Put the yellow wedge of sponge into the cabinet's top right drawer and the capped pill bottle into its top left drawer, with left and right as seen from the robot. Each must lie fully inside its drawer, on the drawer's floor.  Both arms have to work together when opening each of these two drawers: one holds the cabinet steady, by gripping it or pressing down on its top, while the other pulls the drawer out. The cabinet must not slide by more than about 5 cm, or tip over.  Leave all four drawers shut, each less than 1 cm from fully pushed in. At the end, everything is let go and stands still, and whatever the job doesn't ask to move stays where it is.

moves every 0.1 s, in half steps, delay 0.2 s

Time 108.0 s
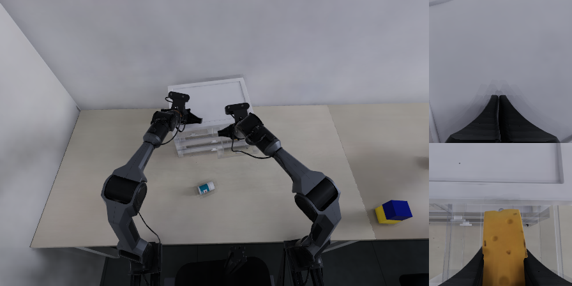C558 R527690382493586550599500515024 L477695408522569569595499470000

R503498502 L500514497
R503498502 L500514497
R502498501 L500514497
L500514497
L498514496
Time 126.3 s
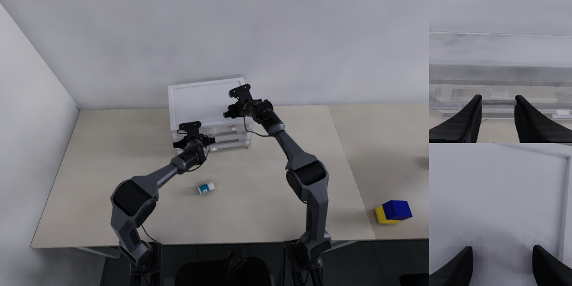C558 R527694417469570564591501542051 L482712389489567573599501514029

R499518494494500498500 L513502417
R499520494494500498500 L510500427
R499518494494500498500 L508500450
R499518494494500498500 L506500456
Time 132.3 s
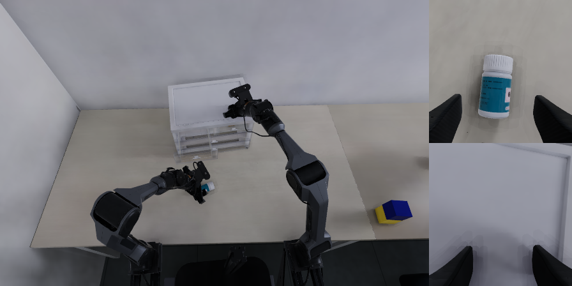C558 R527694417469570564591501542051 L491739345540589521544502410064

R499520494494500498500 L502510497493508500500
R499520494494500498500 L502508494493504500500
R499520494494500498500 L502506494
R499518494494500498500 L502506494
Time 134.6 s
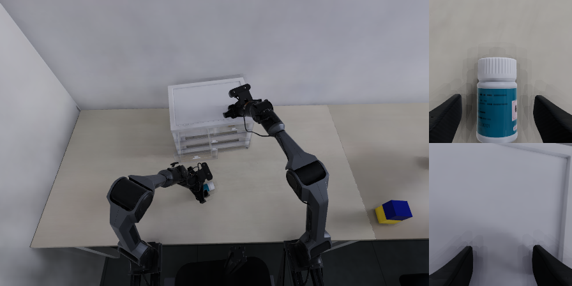C558 R527694417469570564591501542051 L494749346541591512537496407064

R499518494494500498500 L500514497
R499518494494500498500 L499510494
R499520494494500498500 L499506494
R499520494494500498500 L498506496
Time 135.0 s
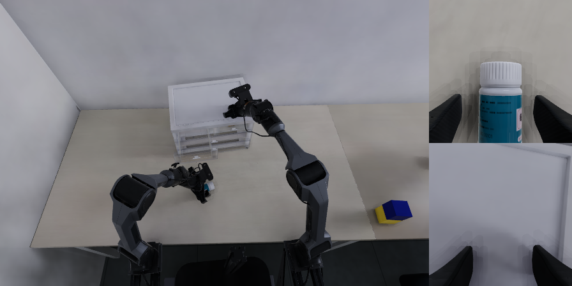C558 R527694417469570564591501542051 L494751347541590514538497407064

R499518494494500498500 L496506495
R499520494494500498500 L496506495
R499520494494500498500 L498504496
R499520494494500498500
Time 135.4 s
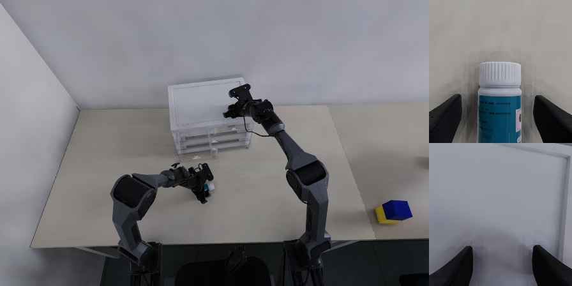C558 R527694417469570564591501542051 L494752347541590514538497407064

R499520494494500498500
R499518494494500498500
R499518494494500498500
R499520494494500498500
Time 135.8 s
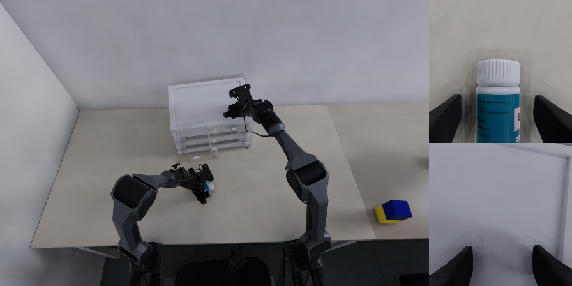C558 R527694417469570564591501542051 L494752347540590514537498407064

R499520494494500498500
R499520494494500498500 L500500500500500500460
R499520494494500498500 L500500500500500500460
R499520494494500498500 L500500500500500500460
R499520494494500498500 L500500500500500500465
R499518494494500498500 L500500500500500500465
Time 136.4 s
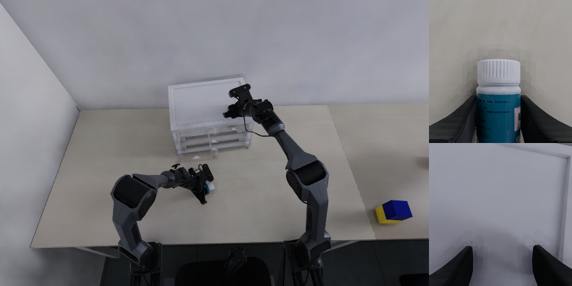C558 R527694417469570564591501542051 L494752347540590514537498407035

R499518494494500498500 L500500500500500500465
R499520494494500498500 L486468495
R499520494494500498500 L473436489
R499520494494500498500 L470410480500492500490
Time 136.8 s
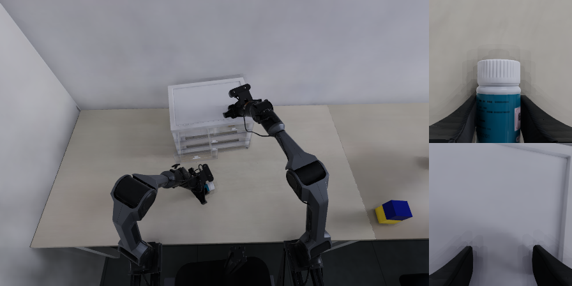C558 R527694417469570564591501542051 L494752347540590514538498407035

R499518494494500498500 L473400472501482498490
R499520494494500498500 L483398467501468498490
R499520494494500498500 L490398464502458497490
R499518494494500498500 L496398469502452497490
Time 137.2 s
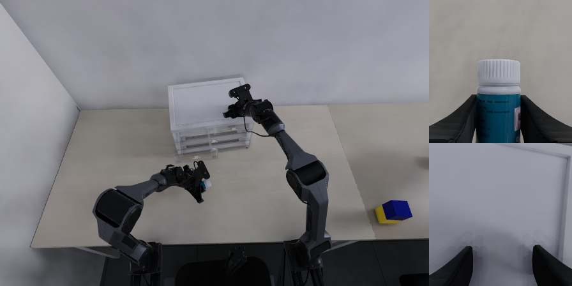C558 R527694417469570564591501542051 L490738344540590519543501410035

R499520494494500498500 L494398478502450497490
R499520494494500498500 L492398494505448496490
R499520494494500498500 L494394508506448495490
R499520494494500498500 L493396520508448496490
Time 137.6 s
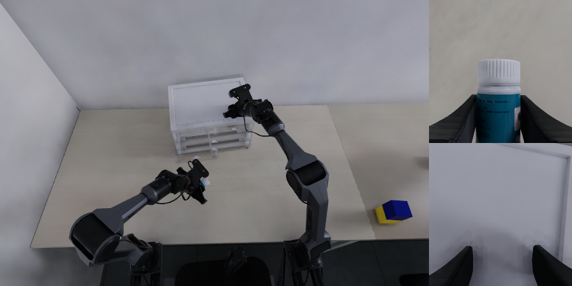C558 R527694417469570564591501542051 L490722339534589529563502422035

R499520494494500498500 L492398527508448496490
R499520494494500498500 L489406537506448495490
R499520494494500498500 L488410546506448495490
R499520494494500498500 L486420557505450496490
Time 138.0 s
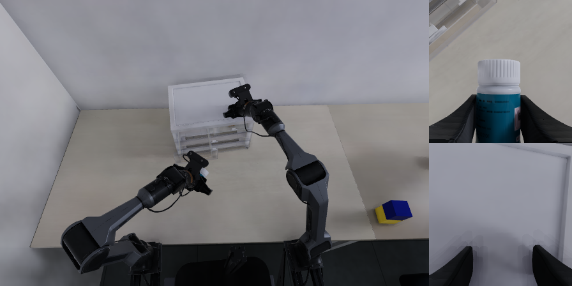C558 R527694417469570564591501542051 L490707342525588541582503443035

R499520494494500498500 L486432565504450498490
R499520494494500498500 L484446576504450498490
R499520494494500498500 L482456582504450498490
R499520494494500498500 L483470562504464498490
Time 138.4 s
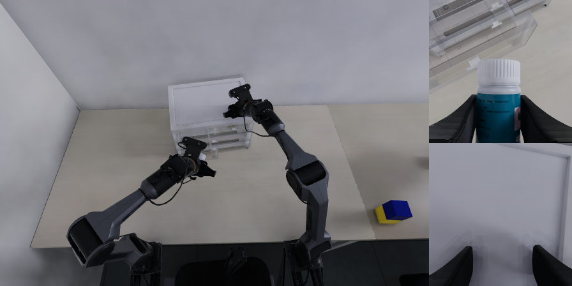C558 R527694417469570564591501542051 L489695351515586549594502467035

R499520494494500498500 L480478565506464499490
R499520494494500498500 L481482568506466499490
R499520494494500498500 L482484569504466498490
R499518494494500498500 L483488562504470498490
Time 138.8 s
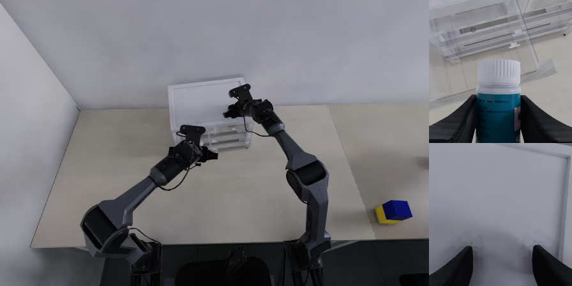C558 R527694417469570564591501542051 L488691362505585553599502487035

R499520494494500498500 L483492552503476500490
R499520494494500498500 L484494543503480500490
R499520494494500498500 L486494537503482500490
R499518494494500498500 L486492532504484501490
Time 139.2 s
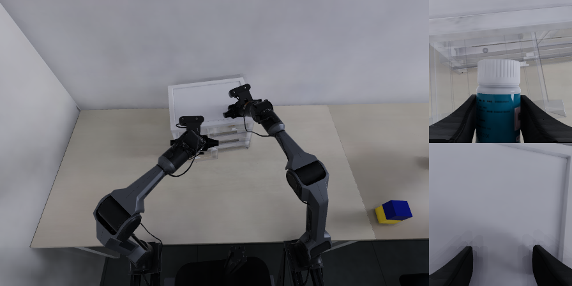C558 R527694417469570564591501542051 L487691371498584554600502501035

R499518494494500498500 L487492527504486501490
R499520494494500498500 L485492526503488500490
R499520494494500498500 L486490525503488500490
R499518494494500498500 L486490525503488500490
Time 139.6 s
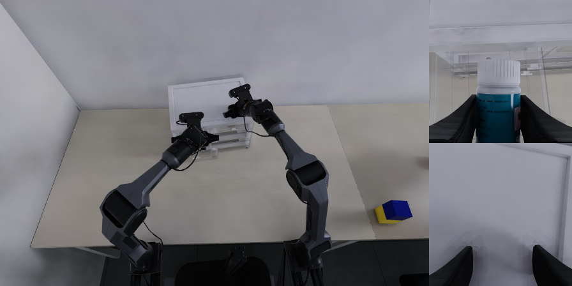C558 R527694417469570564591501542051 L487692375495584554600502507035

R499520494494500498500 L487490520503490500490
R499520494494500498500 L488490516503492500490
R499520494494500498500 L487490510503494500490
R499520494494500498500 L490488507504494501490
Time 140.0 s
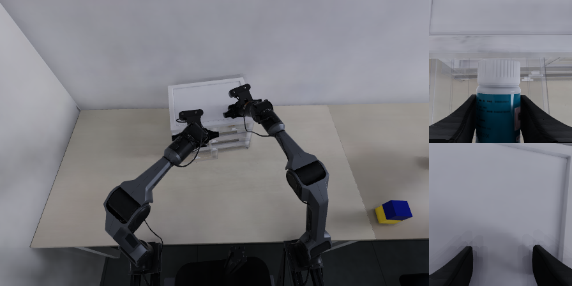C558 R527694417469570564591501542051 L486692378493584554599501511035

R499520494494500498500 L490488507
R499520494494500498500 L490488507
R499518494494500498500 L492490504
R499520494494500498500 L493494502
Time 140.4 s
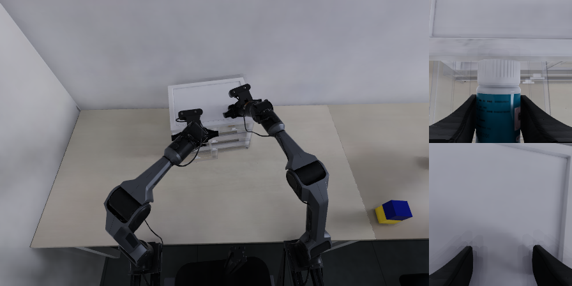C558 R527694417469570564591501542051 L486692379492584554599501512035

R499520494494500498500 L496496502
R499520494494500498500
R499520494494500498500
R499518494494500498500
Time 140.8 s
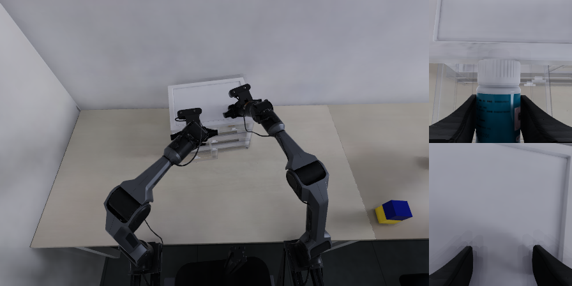C558 R527694417469570564591501542051 L485691379491583555599502513035

R499520494494500498500
R499520494494500498500
R499518494494500498500 L500526500488500499490
R499520494494500498500 L500554497477500497490
R499520494494500498500 L500548497480502497490
R499520494494500498500 L505556494477504497490
R499518494494500498500 L508554493480504497490
R499520494494500498500 L506556495478502496490
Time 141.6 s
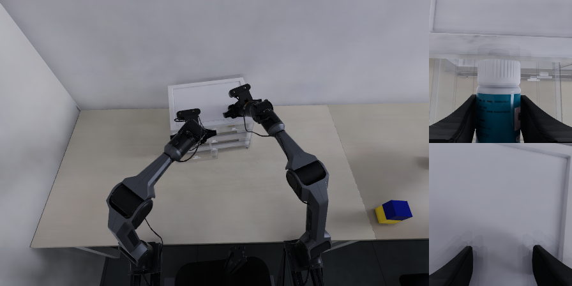C558 R527694417469570564591501542051 L484696379492587548599501515035

R499520494494500498500 L506542495484502498490
R499520494494500498500 L505538494486502499490
R499520494494500498500 L505532494487502497490
R499520494494500498500 L505532494487502497490
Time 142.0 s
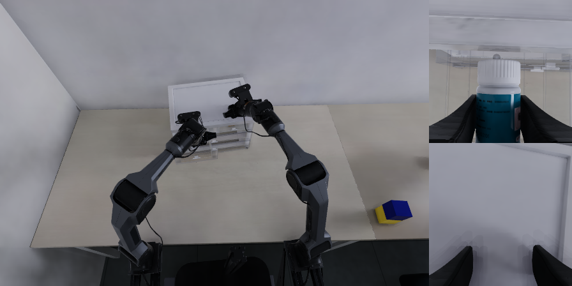C558 R527694417469570564591501542051 L484703379493591540599501515035

R499518494494500498500 L504530495487502497490
R499520494494500498500 L505528496488502499490
R499520494494500498500 L505526496488502499490
R499520494494500498500 L506524495490502497490
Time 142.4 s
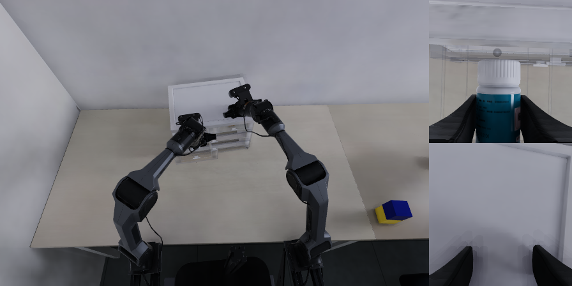C558 R527694417469570564591501542051 L484707379493593535599502515035

R499518494494500498500 L506520495491502498490
R499518494494500498500 L506514495494502498490
R499520494494500498500 L504510495
R499520494494500498500 L504508495
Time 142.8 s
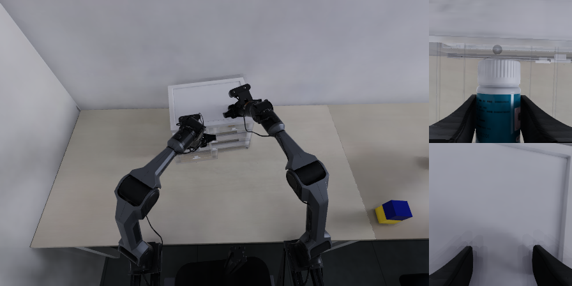C558 R527694417469570564591501542051 L484710379494595531599502515035

R499520494494500498500 L505508496
R499518494494500498500 L505508496
R499520494494500498500 L505506496
R499520494494500498500 L502506497
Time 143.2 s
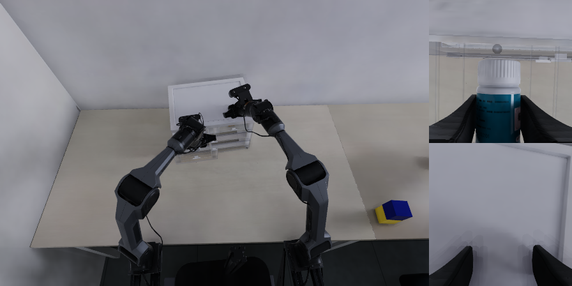C558 R527694417469570564591501542051 L484710378494595531599501515035

R499520494494500498500 L501504498
R499520494494500498500
R499520494494500498500
R499520494494500498500
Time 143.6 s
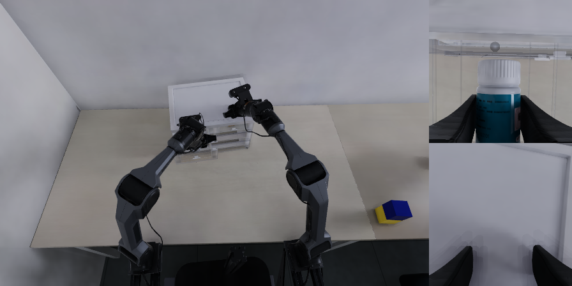C558 R527694417469570564591501542051 L485711378495595530599501514035

R499518494494500498500
R499518494494500498500
R499520494494500498500
R499520494494500498500 L500500500500500500517
R499520494494500498500 L500500500500500500517
R499520494494500498500 L500500500500500500514
R499518494494500498500
R499520494494500498500
R499520494494500498500
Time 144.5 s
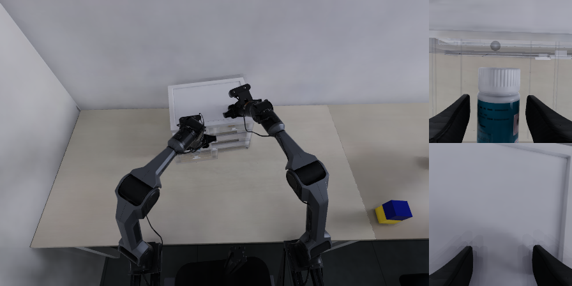C558 R527694417469570564591501542051 L485711378494595530599501514050

R499520494494500498500 L501464496516500502500
R499520494494500498500 L502428491532500504500
R499518494494500498500 L502402484544500506500
R499518494494500498500 L506390479549500505500
R499520494494500498500 L508418456543500503500
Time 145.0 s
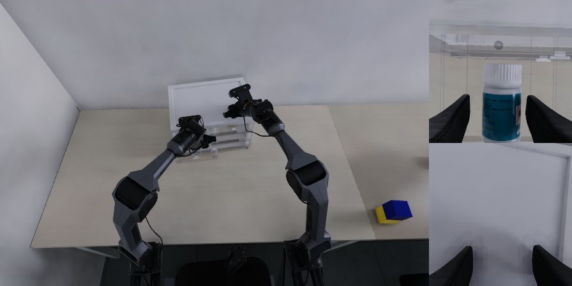C558 R527694417469570564591501542051 L484706377493593537599502514050

R499520494494500498500 L510450437536500502500
R499518494494500498500 L511472433529500502500
R499520494494500498500 L511494433524498501500
R499520494494500498500 L511510433523498500500
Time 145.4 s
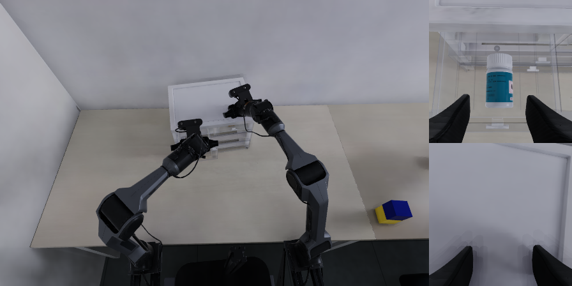C558 R527694417469570564591501542051 L485695369490582556599503513050

R499520494494500498500 L510512447518498499500
R499520494494500498500 L507532470512500497500
R499518494494500498500 L504552491510500497500
R499520494494500498500 L504562498507500498500
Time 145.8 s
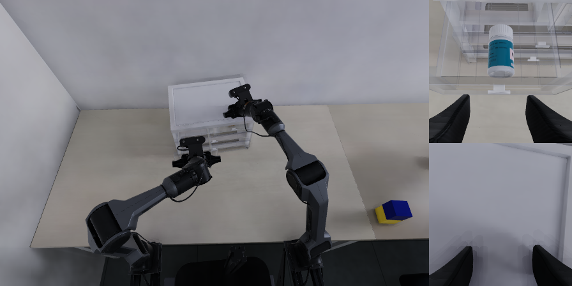C558 R527694417469570564591501542051 L487698358488576563599503514050

R499518494494500498500 L503550520505500496500
R499520494494500498500 L501538538
R499520494494500498500 L498520559
R499520494494500498500 L492506572
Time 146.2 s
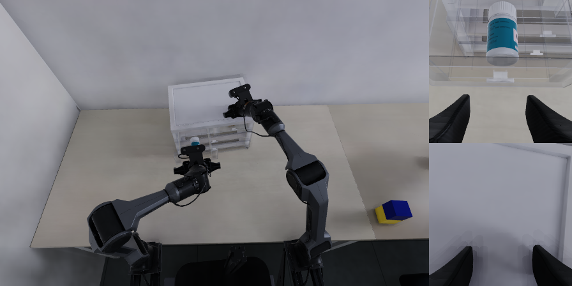C558 R527694417469570564591501542051 L487707358489575565599502514050

R499520494494500498500 L491498584
R499518494494500498500 L493492591
R499518494494500498500 L497492566
R499518494494500498500 L498492562
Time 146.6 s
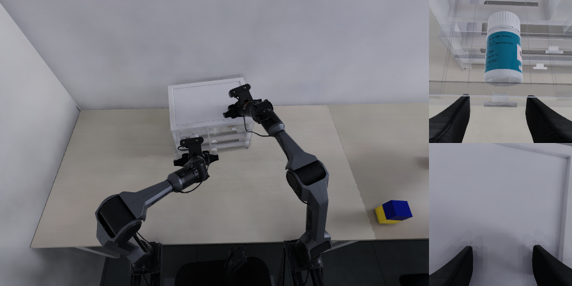C558 R527694417469570564591501542051 L485710369489575565599502515050

R499520494494500498500 L498492562
R499520494494500498500 L497492563
R499518494494500498500 L499492547
R499520494494500498500 L500494540
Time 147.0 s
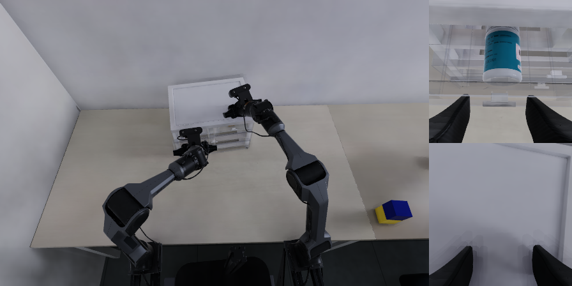C558 R527694417469570564591501542051 L484710379489575565599502515050

R499520494494500498500 L500494536
R499518494494500498500 L500492536
R499520494494500498500 L500492533
R499520494494500498500 L503492530
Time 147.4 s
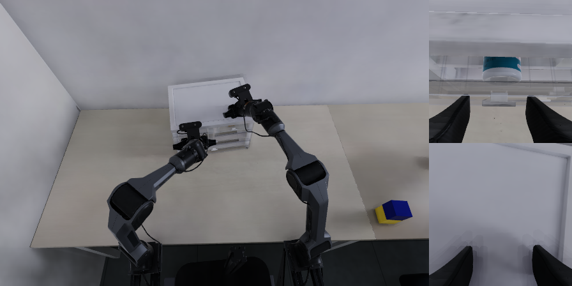C558 R527694417469570564591501542051 L483711385489576565599502514050

R499520494494500498500 L502492527
R499520494494500498500 L502492527
R499518494494500498500 L502492527
R499520494494500498500 L502490524
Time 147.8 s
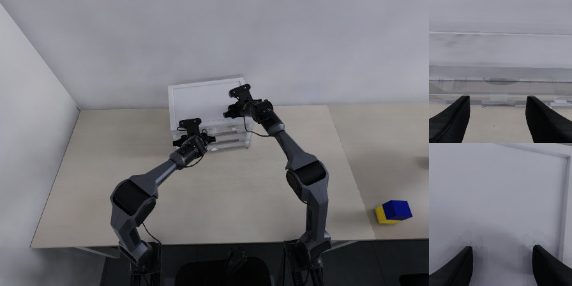C558 R527694417469570564591501542051 L482711388489576564599502514050

R499520494494500498500 L502490517
R499520494494500498500 L503490512
R499520494494500498500 L503490510
R499520494494500498500 L503490510
